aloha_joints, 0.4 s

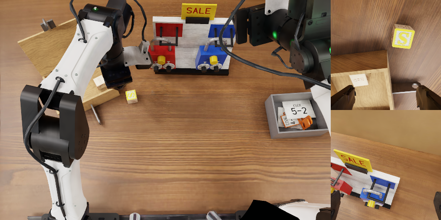R joints 10 85 93 -45 -5 -4, 419 -163 358, 77 22 -60, 27 -96 0, 90. L joints -14 122 105 -76 -3 57, 387 159 118, -3 4 -100, -95 -32 1, 57. Camera 12 24 910, 33 0 -94, -2 -100 -1
[-0.250, 2.125, 1.826, -1.323, -0.044, 0.995, 0.63, 0.170, 1.488, 1.615, -0.778, -0.080, -0.068, 0.99]

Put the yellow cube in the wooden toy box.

[-0.350, 2.066, 1.704, -1.243, -0.084, 1.015, 0.63, 0.170, 1.488, 1.615, -0.778, -0.080, -0.068, 1.00]
